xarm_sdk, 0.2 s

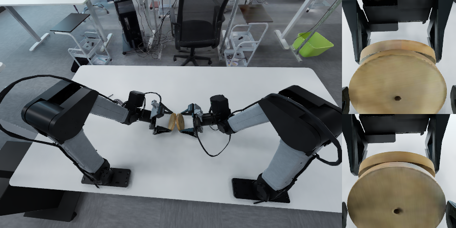R 261 -4 52, -1 94 -33, 100 0 -4, 97. L 260 63 56, 0 -94 -34, -100 0 1, 97. Camera -27 9 620, 50 8 -86, 8 -100 -4
right.set_servo_cartesian([260.7, -3.6, 51.7, -173.5, -70.7, 83.9])
right.set_gripper_position(839)
left.set_servo_cartesian([260.3, 63.1, 55.9, 178.1, -69.8, -88.1])
left.set_gripper_position(840)

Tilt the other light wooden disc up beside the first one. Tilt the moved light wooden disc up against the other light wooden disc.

right.set_servo_cartesian([262.5, -2.7, 76.7, -182.1, -72.5, 92.5])
right.set_gripper_position(850)
left.set_servo_cartesian([262.4, 62.5, 76.1, 186.0, -70.6, -95.6])
left.set_gripper_position(850)
